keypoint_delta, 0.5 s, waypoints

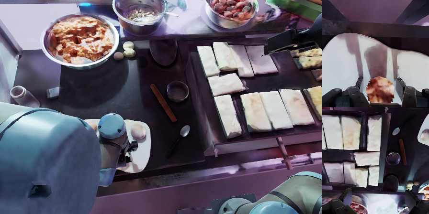R 316 343 338, -8 89 45, -98 0 -18, 88. L -96 858 212, -1 100 0, -98 -1 -20, 58. Camera 1056, 7 89 45, 100 -8 0

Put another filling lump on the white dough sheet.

R500500500504500501496500499 L500482500472500496529501509
